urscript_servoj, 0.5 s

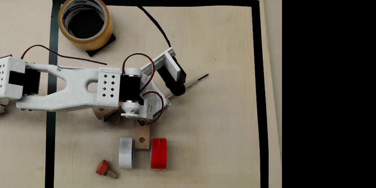R joints 3 52 -46 68 -51, 316 -22 16, 28 -2 -96, -53 83 -17, 7. Camera 286 -73 549, -1 14 -99, 100 1 -1
servoj([0.0531, 0.9159, -0.7993, 1.1845, -0.8822])
rq_move(240)

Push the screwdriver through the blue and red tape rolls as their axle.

servoj([0.0657, 0.9168, -0.8857, 1.2930, -0.8828])
rq_move(255)
